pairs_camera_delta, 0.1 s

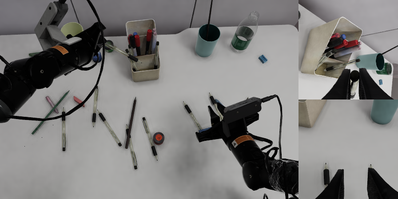R 180 25 764, -26 -58 77, 94 -35 5, 20. L -122 -140 679, 41 -42 81, 62 -51 -59, 8. Camera 838, 0 -39 -92

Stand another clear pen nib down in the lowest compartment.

R: position x=+16 y=+16 z=+10 rotation rx=-4.4 ry=+0.6 rz=+0.9 grip=+1 | L: position x=+29 y=-14 z=-6 rotation rx=+3.7 ry=-2.2 rz=+8.7 grip=-8
